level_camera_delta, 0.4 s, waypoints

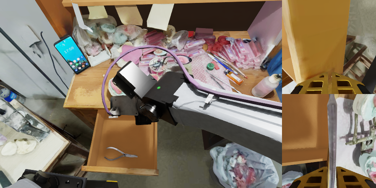R -26 468 211, -21 91 35, -2 -36 93, 6. L -125 591 -10, 4 77 64, -5 64 -77, 0. Camera 707, -5 87 49, 100 6 0

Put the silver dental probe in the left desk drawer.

R458632498491518488494
